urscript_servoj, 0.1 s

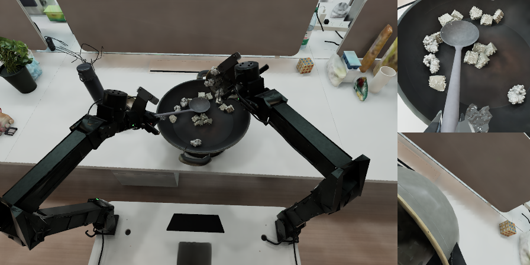R joints 31 85 79 -18 28 -27, 432 -143 306, 93 1 -38, 24 -78 57, 5. L joints -21 64 58 -31 16 11, 303 137 228, 59 -55 -59, -66 -75 4, 15. Camera -178 -34 855, 56 4 -83, 4 -100 -2
servoj([0.5431, 1.4802, 1.3833, -0.3069, 0.4943, -0.4765]) # right
rq_move(240) # right
servoj([-0.3735, 1.1092, 1.0119, -0.5437, 0.2854, 0.1901]) # left
rq_move(211) # left

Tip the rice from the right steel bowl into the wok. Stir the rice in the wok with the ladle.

rq_move(255) # right
servoj([-0.3266, 1.0699, 1.1087, -0.7387, 0.3254, 0.2259]) # left
rq_move(255) # left
